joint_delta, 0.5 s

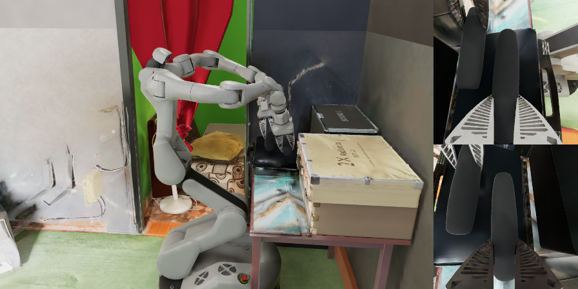R joints 2 -21 -90 -86 37 -55 41, 340 88 147, 22 34 -91, 98 -3 22, 45. L joints -24 80 122 -109 -24 16 -56, 258 276 139, 18 -35 -92, -98 1 -20, 43. Base. Camera 180 -1789 840, -10 93 -34, 99 11 0

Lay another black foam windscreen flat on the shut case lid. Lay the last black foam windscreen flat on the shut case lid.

R467611510613474503500486 L531502506610520378484487
